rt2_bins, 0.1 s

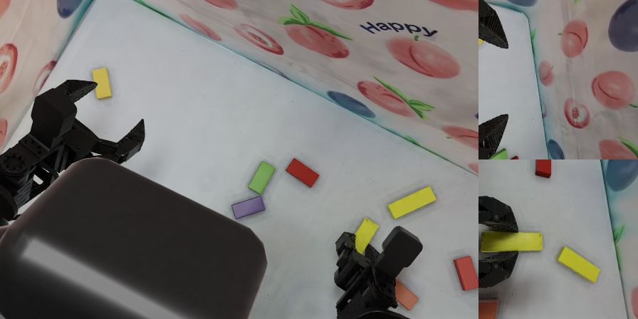R 264 -247 18, 46 7 -88, -8 -99 -12, 31. L 270 229 222, 80 -13 -59, -17 -99 -1, 95. Camera 123 -61 1168, 15 8 -99, 47 -88 0

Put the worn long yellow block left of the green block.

0 128 128 131 128 128 128 205 128 128 128 128 128 128 0
